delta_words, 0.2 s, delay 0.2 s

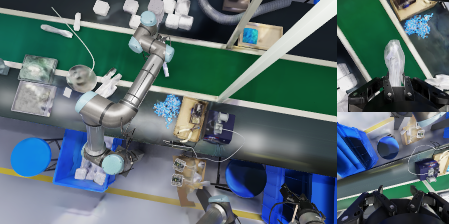R 575 910 -214, 24 87 42, -87 -1 49, 88. L -98 1106 595, 0 100 0, -67 0 -74, 40. Camera 1338, 0 99 17, 100 0 0

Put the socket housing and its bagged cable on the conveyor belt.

L left 21 down 23 away 9 tipaway 0 close 40
